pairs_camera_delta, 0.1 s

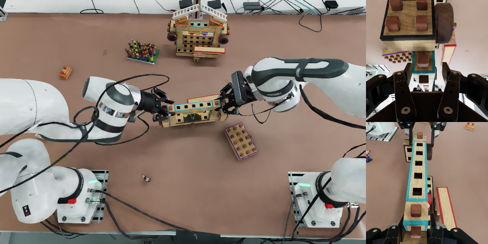R 146 -73 941, -71 26 65, -10 -95 28, 38. L -46 -57 920, 73 15 66, -10 -94 32, 51. Camera 1044, -1 -33 -95

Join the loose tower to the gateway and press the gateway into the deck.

R: position x=-1 y=-1 z=-2 rotation rx=-0.2 ry=+0.2 rz=-0.3 grip=-1 | L: position x=-7 y=+3 z=+4 rotation rx=-0.5 ry=-1.5 rz=-1.1
